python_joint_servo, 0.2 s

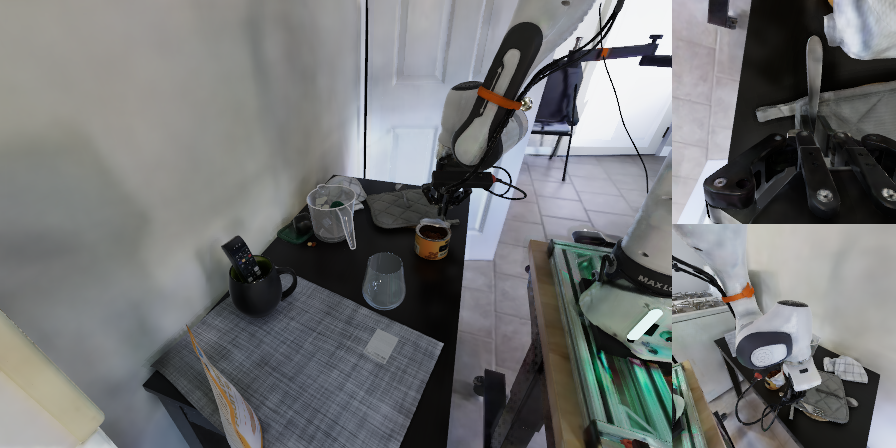R joints -23 15 -13 -152 -11 173 51, 356 -264 45, 3 -13 -99, 97 26 0, 7. Camera 315 571 530, 34 -76 -55, -92 -38 -4
arm.servo_j([-0.399, 0.257, -0.228, -2.649, -0.199, 3.015, 0.886])
arm.gripper.move(0.007)

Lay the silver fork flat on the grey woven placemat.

arm.servo_j([-0.466, 0.112, -0.224, -2.669, -0.179, 2.890, 0.778])
arm.gripper.move(0.000)
